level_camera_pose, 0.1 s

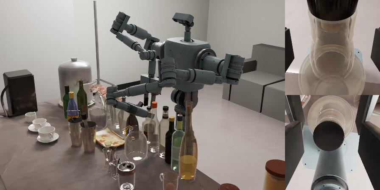R 40 713 1773, -7 100 -6, -67 0 74, 49. L 33 768 1764, 66 48 58, 66 -1 -75, 70. Camera 958, 0 34 94, 100 0 0
R510678693493600494433500574049 L508692691566548558566499425070

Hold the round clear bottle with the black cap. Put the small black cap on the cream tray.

R510681693493600493433500574048 L510693692566548558566499425030
